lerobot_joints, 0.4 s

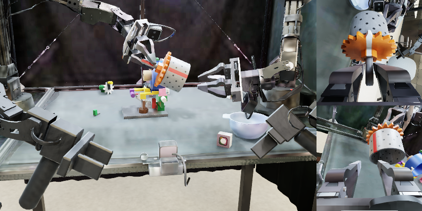R joints 62 13 31 -86 77 -70, -228 -117 180, 35 91 -20, 88 -26 39, 31. L joints -2 1 17 -56 47 -5, -153 20 218, -63 -49 -60, -53 -28 80, 13. Camera -1022 106 369, 95 -11 -30, -12 -99 0
{"right_j1.pos": 62.0, "right_j2.pos": 12.8, "right_j3.pos": 30.8, "right_j4.pos": -86.3, "right_j5.pos": 77.1, "right_j6.pos": -70.3, "right_grip.pos": 51, "left_j1.pos": -2.4, "left_j2.pos": 0.7, "left_j3.pos": 17.1, "left_j4.pos": -56.3, "left_j5.pos": 47.3, "left_j6.pos": -4.8, "left_grip.pos": 21}

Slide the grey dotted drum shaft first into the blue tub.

{"right_j1.pos": 61.3, "right_j2.pos": 13.1, "right_j3.pos": 29.7, "right_j4.pos": -86.5, "right_j5.pos": 77.2, "right_j6.pos": -71.0, "right_grip.pos": 50, "left_j1.pos": -2.8, "left_j2.pos": 1.0, "left_j3.pos": 15.7, "left_j4.pos": -56.0, "left_j5.pos": 47.6, "left_j6.pos": -4.5, "left_grip.pos": 0}
